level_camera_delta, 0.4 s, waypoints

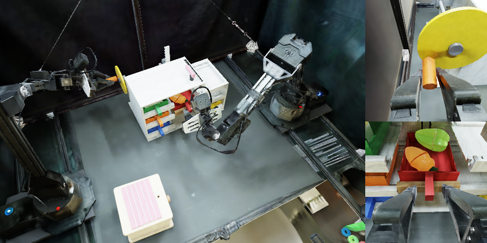R 26 763 622, -43 34 84, 89 -1 46, 36. L -292 735 749, 82 36 44, 47 -1 -88, 20. Camera 889, 0 80 59, 100 0 0

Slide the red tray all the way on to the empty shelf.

R501507504501501500499 L497477504502499500493
